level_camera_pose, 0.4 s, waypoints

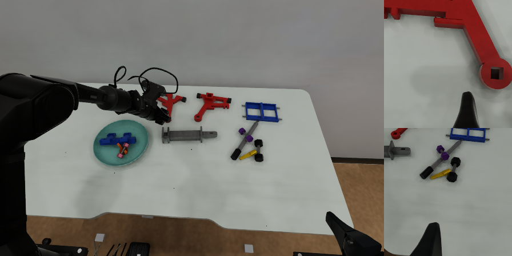R 280 353 70, -4 63 78, 100 -2 7, 99. L -120 592 482, 26 83 48, 88 0 -48, 53. Camera 658, 0 82 58, 100 0 0
R570588267496563578600498507099 L470648370526583548588500452053

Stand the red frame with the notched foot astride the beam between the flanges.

L471652371527583549588499453052
